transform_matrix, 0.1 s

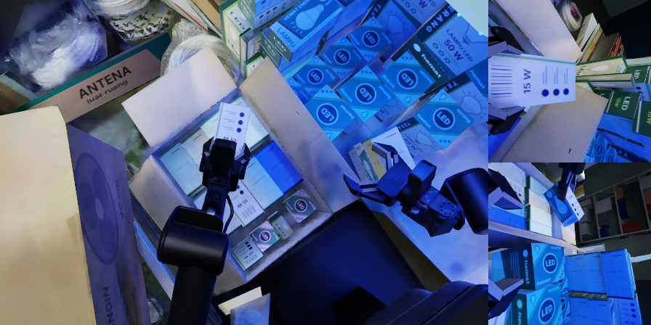R 322 -134 244, 88 24 -42, 19 -97 -16, 93. L 514 89 202, 54 -50 -68, -70 -72 -2, 66. Camera 386 133 1175, 8 -5 -100, -55 -83 0
right matrix: 0.440 0.185 0.879 0.322 -0.062 -0.970 0.236 -0.134 0.896 -0.158 -0.416 0.244; gripper: 0.093
left matrix: 0.474 -0.699 0.536 0.514 -0.484 -0.715 -0.504 0.089 0.735 -0.020 -0.678 0.202; gripper: 0.066

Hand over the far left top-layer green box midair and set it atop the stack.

right matrix: 0.376 0.331 0.866 0.351 -0.030 -0.929 0.368 -0.117 0.926 -0.165 -0.340 0.249; gripper: 0.098
left matrix: 0.361 -0.826 0.432 0.512 -0.573 -0.562 -0.596 0.072 0.736 -0.032 -0.676 0.218; gripper: 0.062
